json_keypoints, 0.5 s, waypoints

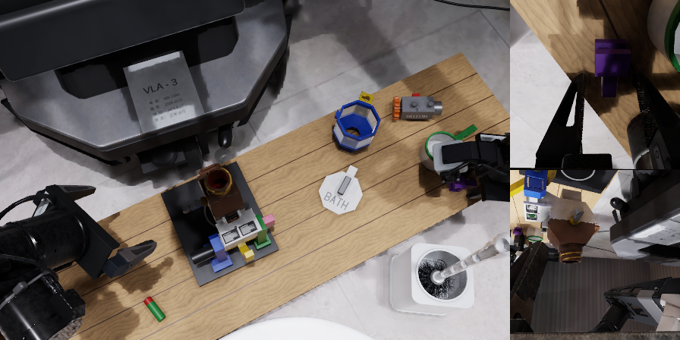R 226 -105 334, -28 54 -79, -88 -48 -2, 100. L 304 421 162, -6 -9 -99, -92 38 2, 37. Camera 427 4 912, -33 12 -94, 34 94 0
{"right": {"points": [259.5, -169.6, 428.9, 278.4, -75.9, 334.7, 173.3, -133.7, 332.5]}, "left": {"points": [310.8, 431.8, 281.0, 277.5, 432.2, 162.2, 330.4, 410.3, 161.2]}}

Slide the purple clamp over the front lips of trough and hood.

{"right": {"points": [259.6, -169.4, 428.8, 278.8, -75.7, 334.4, 172.8, -134.1, 332.4]}, "left": {"points": [310.1, 431.4, 272.7, 294.5, 424.7, 153.4, 313.0, 417.1, 153.1]}}
